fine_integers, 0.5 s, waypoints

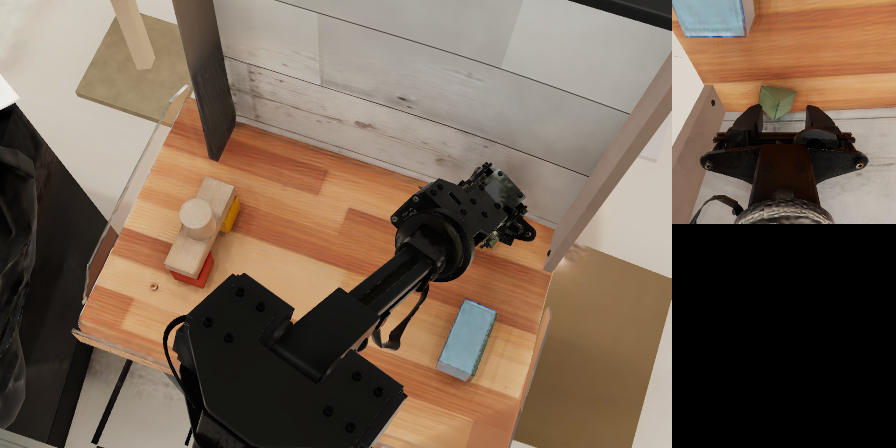R 389 -113 41, 40 -4 -91, 8 100 -1, 44. Camera 69 -92 782, 34 12 -93, 34 -94 0
38869,-11271,4098,1050,27233,-307,4401

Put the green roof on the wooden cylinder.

39552,-11802,2083,877,27082,-330,4444
